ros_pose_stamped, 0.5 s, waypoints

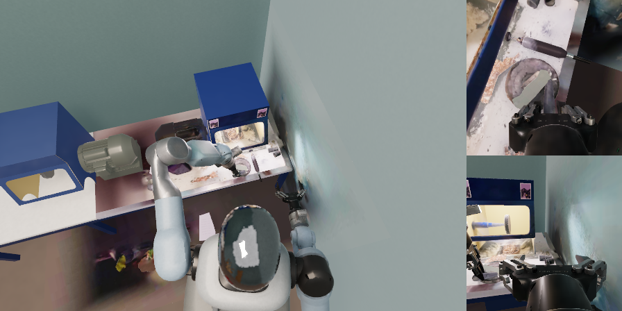R 423 -210 190, 96 15 -24, 16 -99 2, 104. L 505 41 29, 6 -27 -96, -82 -56 11, 32. Camera -44 30 1357, 45 3 -89, 7 -100 0
right_pose: {position: {x: 0.4229, y: -0.2104, z: 0.1897}, orientation: {x: -0.784, y: -0.066, z: -0.615, w: 0.042}}
right_gripper: {position: 0.1036}
left_pose: {position: {x: 0.5050, y: 0.0407, z: 0.0292}, orientation: {x: 0.879, y: -0.455, z: 0.092, w: 0.108}}
left_gripper: {position: 0.0315}

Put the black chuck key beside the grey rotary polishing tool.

left_pose: {position: {x: 0.5034, y: 0.0401, z: 0.0400}, orientation: {x: 0.879, y: -0.454, z: 0.093, w: 0.107}}
left_gripper: {position: 0.0000}
